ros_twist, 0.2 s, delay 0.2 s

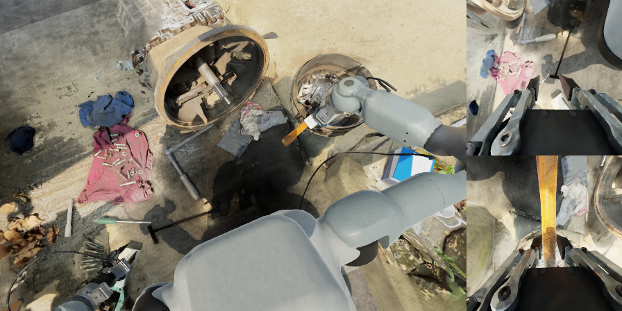R 346 -422 254, 12 9 -99, 92 35 15, 28. L 149 390 261, 40 -43 -81, -91 -26 -32, 40. Camera 133 -4 1343, 18 -7 -98, -38 -92 0

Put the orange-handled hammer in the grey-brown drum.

right_twist: {linear: {x: 0.114, y: -0.254, z: -0.038}, angular: {x: 0.13, y: -0.19, z: -0.81}}
right_gripper: {position: 0.000}
left_twist: {linear: {x: 0.067, y: -0.094, z: -0.192}, angular: {x: 0.57, y: 0.63, z: -0.36}}
left_gripper: {position: 0.039}
